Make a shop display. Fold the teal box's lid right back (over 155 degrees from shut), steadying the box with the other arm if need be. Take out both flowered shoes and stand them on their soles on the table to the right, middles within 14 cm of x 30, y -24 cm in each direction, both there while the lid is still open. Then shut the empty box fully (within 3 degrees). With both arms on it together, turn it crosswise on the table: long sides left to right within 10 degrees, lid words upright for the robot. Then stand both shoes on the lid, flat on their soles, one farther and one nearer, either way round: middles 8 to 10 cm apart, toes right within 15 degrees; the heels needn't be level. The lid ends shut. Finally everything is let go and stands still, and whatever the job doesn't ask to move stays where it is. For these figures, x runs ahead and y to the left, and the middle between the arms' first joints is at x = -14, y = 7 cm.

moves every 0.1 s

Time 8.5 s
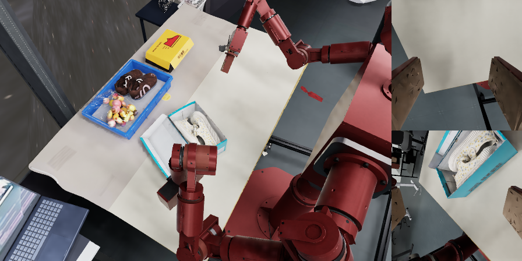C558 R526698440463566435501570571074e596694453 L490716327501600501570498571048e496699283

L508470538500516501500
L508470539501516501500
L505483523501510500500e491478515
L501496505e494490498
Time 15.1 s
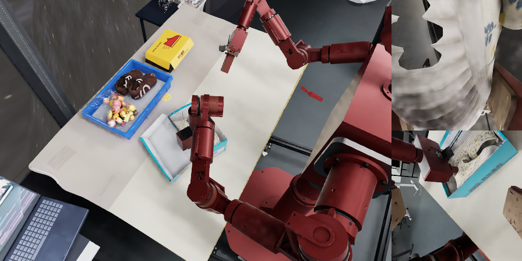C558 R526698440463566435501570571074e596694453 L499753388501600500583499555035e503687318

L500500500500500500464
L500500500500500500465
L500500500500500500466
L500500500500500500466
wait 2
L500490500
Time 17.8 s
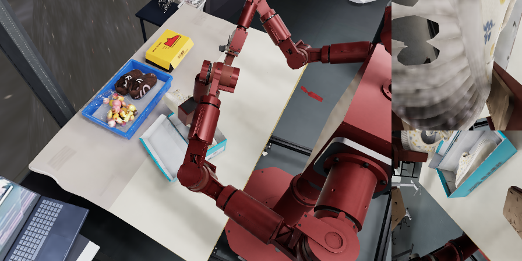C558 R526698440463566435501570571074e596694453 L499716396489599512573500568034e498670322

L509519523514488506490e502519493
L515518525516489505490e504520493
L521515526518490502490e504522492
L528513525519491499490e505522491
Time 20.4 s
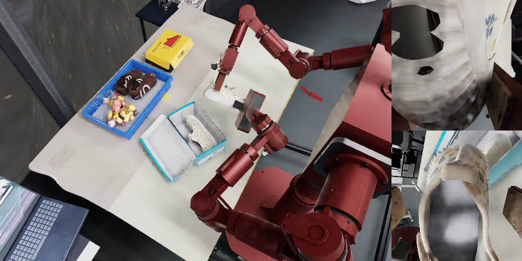C558 R518712427464565433502572569074e598699444 L546721418498568573537432563033e505696311

R494517481e504507488
R499503496
hold
hold
hold
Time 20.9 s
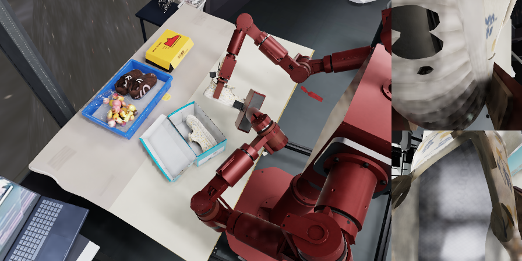C558 R518715424465565433503572569074e599700441 L546721418498568573537432563033e505696311

R500500500500500500460
R500500500500500500460
R500500500500500500460
R500500500500500500460
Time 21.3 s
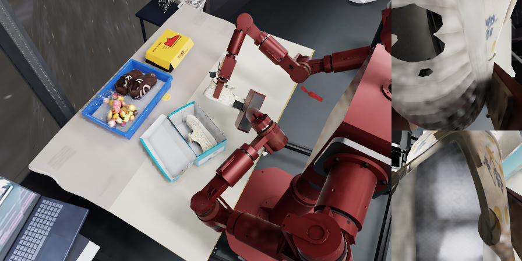C558 R518715424464565433502572569059e599700441 L546721418498568573538432563033e505696311

R500500500499500500460
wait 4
L500500499500500500521
L500500500500500500521
L500500500500500500511
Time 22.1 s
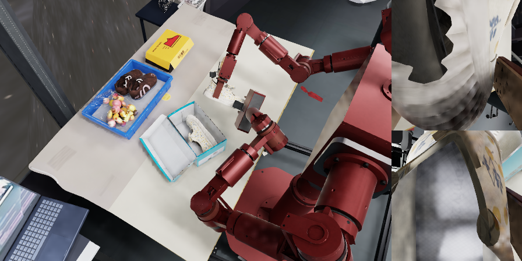C558 R518715424464565433502573569059e599700441 L545721418498568574537432563054e505695311

hold
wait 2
L499484483
L499467466499500500500
L486463473491500500500
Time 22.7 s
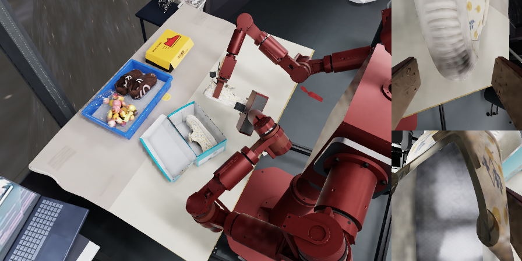C558 R518715424464565433502573569059e599700441 L544713410498571571538435566054e502691311

L474463484485500500500
L470462490484500500500e486451520
L470465493483500500500e491451520
L471466494482500500500
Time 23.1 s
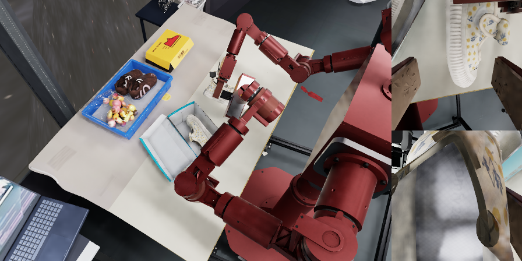C558 R518715424464565433502573569059e599700441 L531698405498587550537454580054e495671318

L470465494482500500500
L484479497491500500500
L497494500
hold
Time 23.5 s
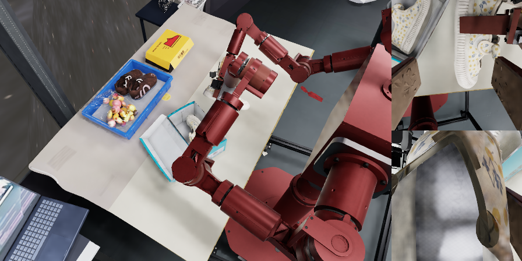C558 R518715424464565433502573569059e599701442 L524689404498591541537463585054e495658321

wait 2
R503502501503498501490e501501501
R509507503509494502490e503504503
R518514506516490504490e507509506
R527521508522484505490e511513508
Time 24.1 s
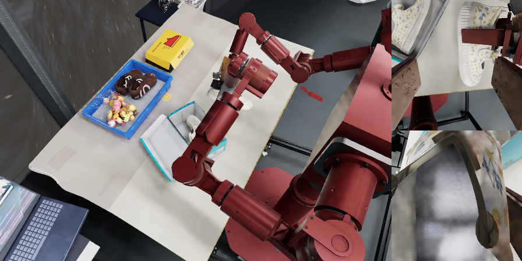C558 R521717425467572439493562578059e600702443 L524689404498591541537463585054e495658321

R535528508527478505490e513515511
R541531508529474504490e516517513
R546534507529471501490e518517514
R549535507529469499490e519517514
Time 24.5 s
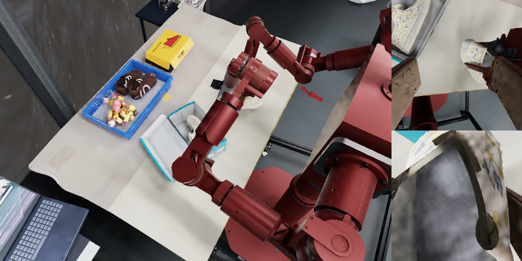C558 R541732429484594469450519585059e608710449 L524689404498591541537463585054e495658321

R551534507527468497490e519516514
R549530507522470495490e519514513
R544525506518475494490e516511511
R534519505513481495490e513508509
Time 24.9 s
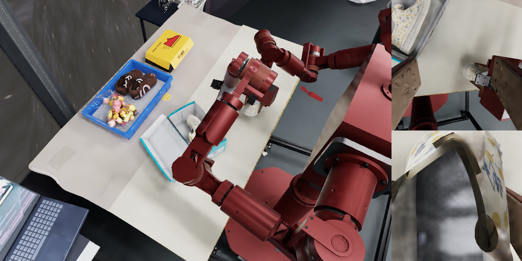C558 R561744432498600496419501559059e615715454 L524689404498591541537463585054e495658321

R520511504507488497490e508505505
R507504502503496498490e503501502
hold
hold
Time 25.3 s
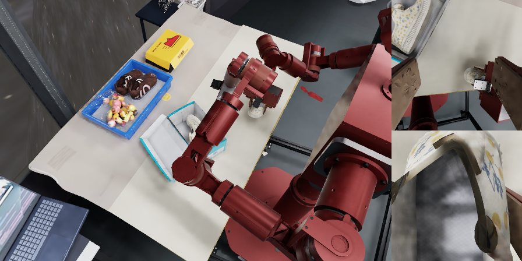C558 R565747432501600500415500553059e617717455 L524689404498591541537463585054e495658321

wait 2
R500512499e507505500
R500533500e518512499
R501537501e520513499
R502518500e510506500
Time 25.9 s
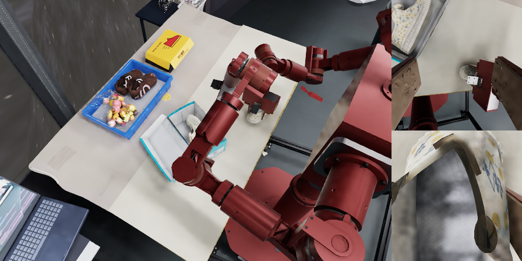C558 R565757432501600500415501553059e622720454 L524689404498591541537463585054e495658321

R501504500
R500500500
hold
hold
R499500500499500501516
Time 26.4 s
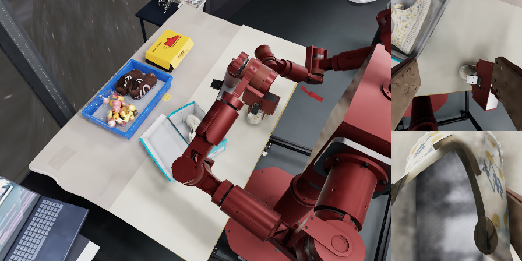C558 R565758432501600500415501553062e622720455 L524689404498591541537463585054e495658321

R499500500499500501516
R500477500500500500507
R500454500
R497448501498502501500
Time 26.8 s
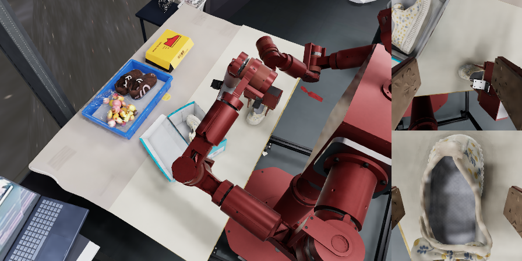C558 R565746433501600499416501554075e617716455 L524689404498591541537463585054e495658321

R494449501497504501500
R488462502493508500500
R483475503489512500500
R483481504488514500500
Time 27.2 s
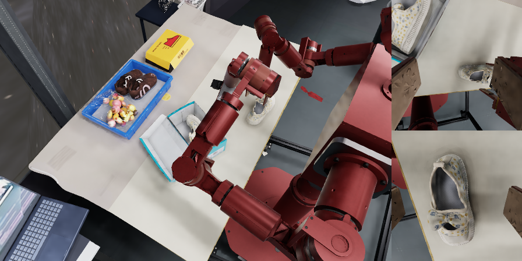C558 R560731434500599488425508565075e608709455 L524689404498591541537463585054e495658321

R483482503488513500500
R483483503489513500500
R482483504489514500500e492489506
R482483504488514500500e493489507
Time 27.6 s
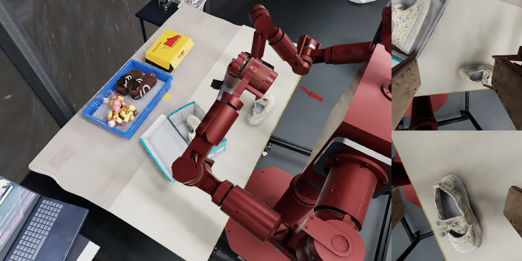C558 R553723435497596471440521577075e604705456 L524689404498591541537463585054e495658321

R482483504488513500500
R482483504489513499500
R482483504489514500500
R482483504488514500500
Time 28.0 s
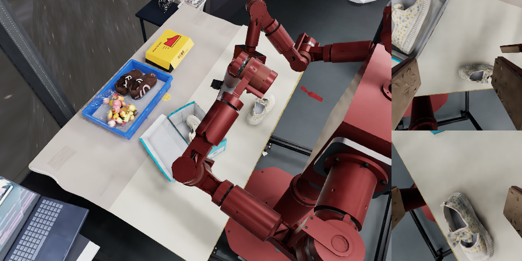C558 R545716436490589456458536583075e602701457 L524689404498591541537463585054e495658321

R483483504488513500500
R483482504489513500500
R482482504489514500500
R482483505489514500500
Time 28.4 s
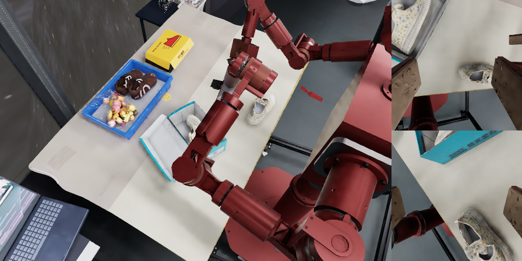C558 R538709438481581445476551583075e599698457 L524689404498591541537463585054e495658321

R482483505488513500500
R482483505488513500500
R482483505489514500500
R482483504489514500500
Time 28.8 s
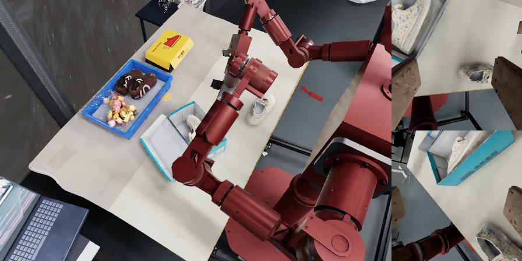C558 R530701440469571437494565576075e598696456 L524689404498591541537463585054e495658321

R482482504489514500500
R490490504494508500500
R498498502
hold
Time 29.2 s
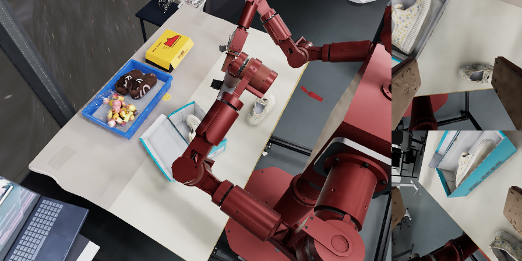C558 R526698440463566435502570571075e597695455 L524689404498591541537463585054e495659322

hold
L500501501e501500501
L497504505499502500500e502502503
L493508510499504501500e504504505
L490513515499505503500e506506506
L487517518498507504500e508507508
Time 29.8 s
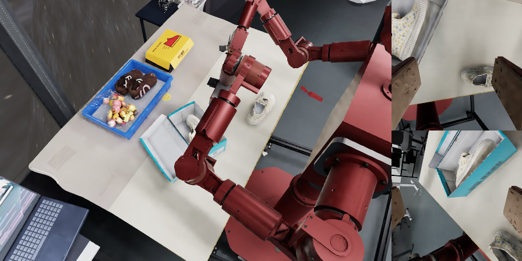C558 R526698440463566435502571571075e597695455 L521693409498592539545466583054e497660324

L485521519498508504500e509509509
L482525519497508505500e510510509
L480528518496509506500e511510510
L479530517496510506500e512511510
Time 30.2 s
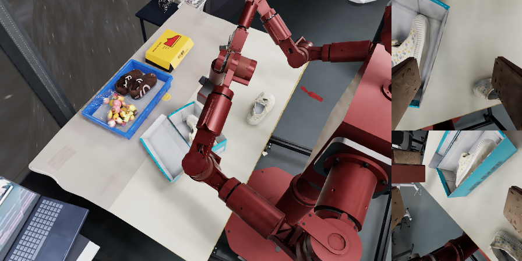C558 R526698440463566435502571571075e597695455 L512705417496594535559474576054e501664328

L477532514496511507500e512512509
L477533511495511507500e512511509
L478533508495510507500e513510509
L479531505495510507500e512510507
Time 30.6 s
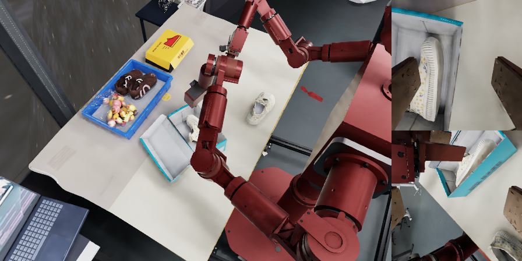C558 R526698440463566435502571571075e597695455 L502719422491595529574487566054e506669332

L481529502495510507500e511509507
L484525500495508506500e510507506
L486521499495507505500e509505506
L490515499497505503500e507504504
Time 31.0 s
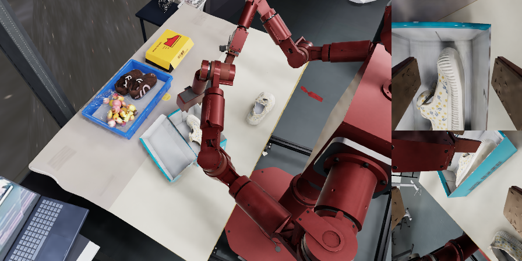C558 R526698440463566435502571571075e597695455 L495729422486596524582498557054e510672334

L495508499498503502500e503503502
L498503500e502501501
hold
hold
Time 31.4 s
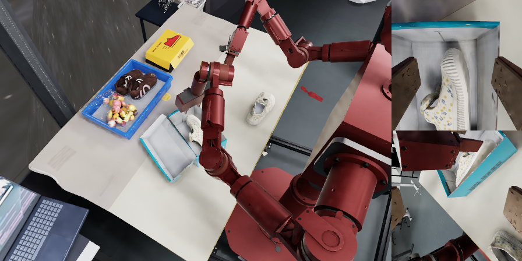C558 R526698440463566435502571571075e597695455 L494730421485596523583500555054e511672335

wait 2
L501504500
L501508500501499499500
L501509501
L502509501
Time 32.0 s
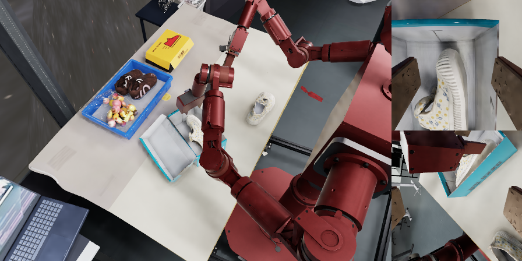C558 R526698440463566435502571571075e597695455 L495733422486596524583499556054e512674335

L501509501e498496500
L500509501e497495500
L500510499
L500509500
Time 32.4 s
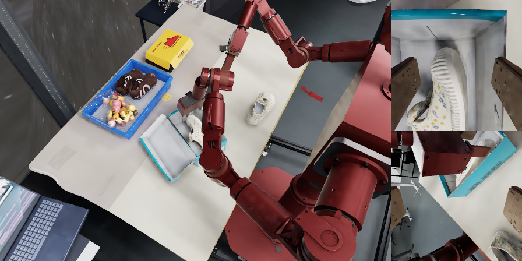C558 R526698440463566435502571571075e597695455 L495737422486596524583499556054e511674334

L500510500
L500510500
L500509500e498497500
L500505500e496494500
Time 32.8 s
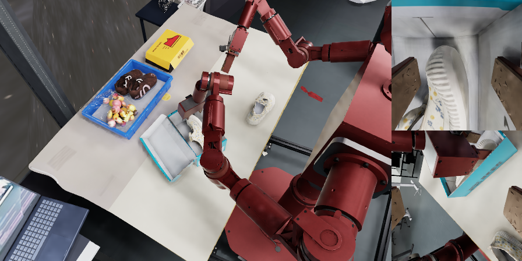C558 R526698440463566435502571571075e597695455 L495742422486596523583499556053e512675334

L499505500
L500508500
L500509500
L500509500
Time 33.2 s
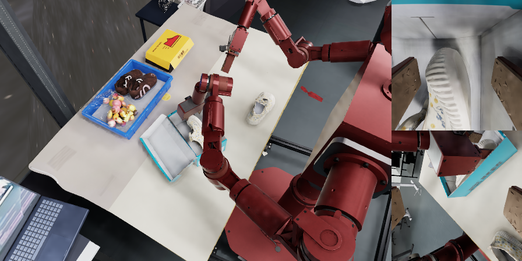C558 R526698440463566435502571571075e597695455 L495744422485596524583499556053e512675334

L500505500
L500505500e498495500
L500506500e498495501
L500505499
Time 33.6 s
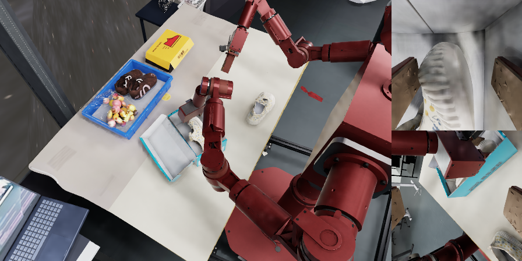C558 R526698440463566435502571571075e597695455 L495748422486596523583499556053e512675334

L500505500
L500506500
L500505500
L500503500
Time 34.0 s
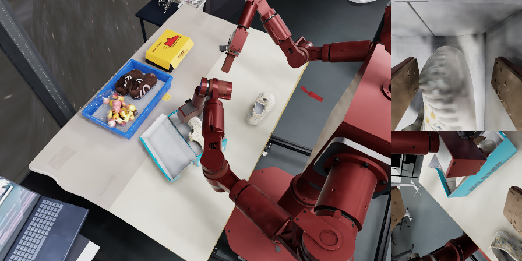C558 R526698440463566435502571571075e597695455 L495749422485596523583499556053e512675334

L500503500e499495501
L500504500e498494501
L499503500
L499502500
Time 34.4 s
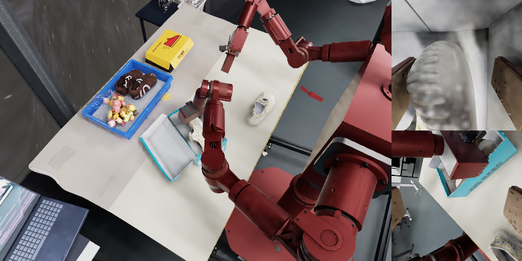C558 R526698440463566435502571571075e597695455 L495751422486596523583499556053e512674334

L500502500
L500502500
L500503500
L500503500
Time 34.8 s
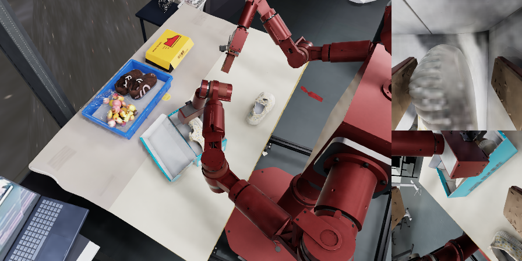C558 R526698440463566435502571571075e597695455 L495751422485596523583499556053e512674334

L500502500e499495502
L500502500e499494502
L499502500
L500502500
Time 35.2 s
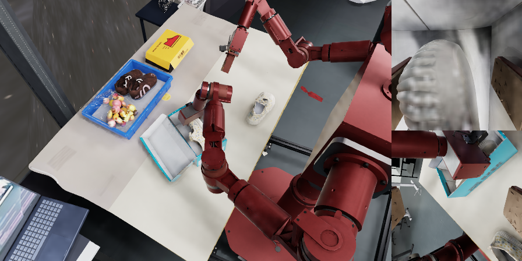C558 R526698440463566435502571571075e597695455 L495753422486596523583499556053e512674334

L500502500
L500502500
hold
hold
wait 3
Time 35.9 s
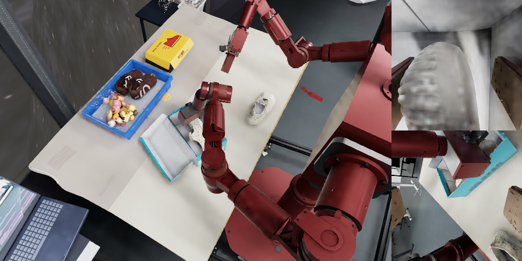C558 R526698440463566435502571571075e597695455 L495753422485596523583499556053e512674334

L500501500500500500460
L500501500500500500460
L500500500500499500466
L500500500500500500467
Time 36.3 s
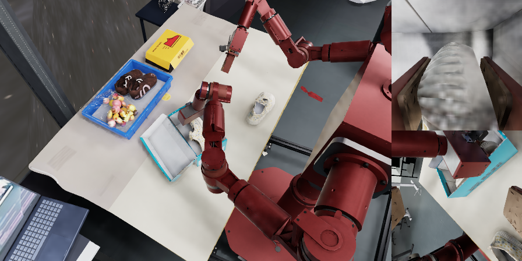C558 R526698440463566435502571571075e597695455 L495753422485596523583499556033e512674334

L500500500500500500467
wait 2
L500490500
L500481500
L500471500
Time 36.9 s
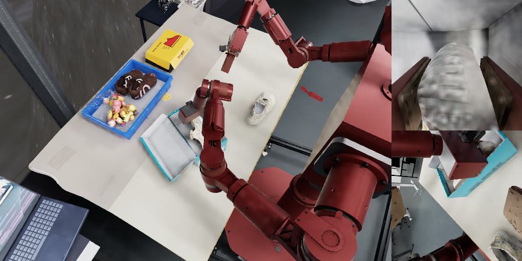C558 R526698440463566435502571571075e597695455 L495749422485596523583499556033e510671334

L499463501
L499457501
L499454500
L499453500
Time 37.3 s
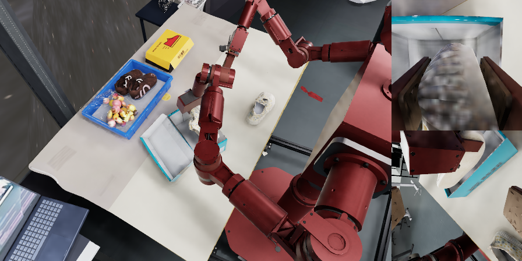C558 R526698440463566435502571571075e597695455 L495730422485596523583500556033e507661334

L499453501
L500453501
L500453500e500466502
L500473500497519505490e500476501
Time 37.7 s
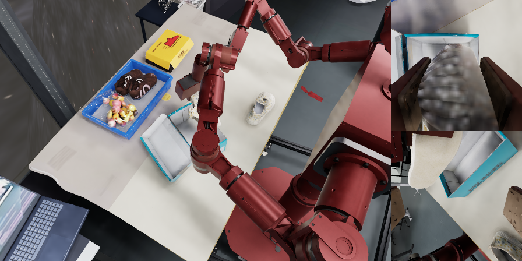C558 R526698440463566435502571571075e597695455 L495711422485596523586501550033e505650334

L500492501494538509490
L500500500493540510490
L500500500494540510490
L500500500494541509490
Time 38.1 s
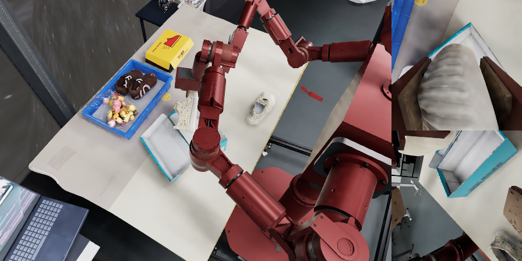C558 R526698440463566435502571571075e597695455 L495710422485596523599516496033e506648335

L500500500494541509490
L500500500494540510490
L500500500494540510490
L500500500493541510490
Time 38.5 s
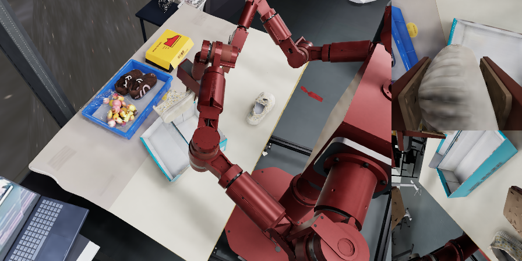C558 R526698440463566435502571571075e597695455 L495710422486596523566526430032e505647334

L499500500493541510490
L500499501497522505490
hold
hold
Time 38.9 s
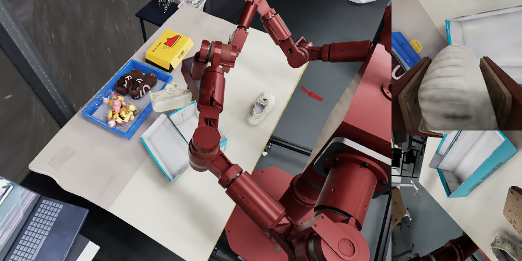C558 R526698440463566435502571571075e597695455 L495710422486596522543526413032e505647334

hold
hold
L503504500500502500490e498504499
L513515500501508499490e495513495
L527526501503517497490e491526490
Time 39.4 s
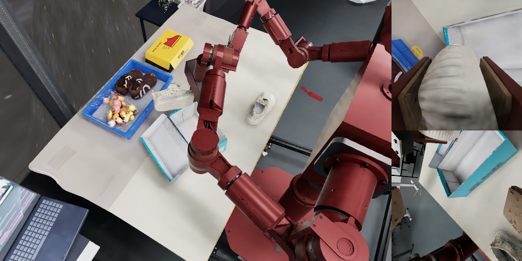C558 R526698440463566435502571571075e597695455 L497712422487596524538527411032e505648334

L539533500505524496490e489538485
L548533499508527495490e489546481
L555527498512529495490e492552476
L557517496516529496490e495555472
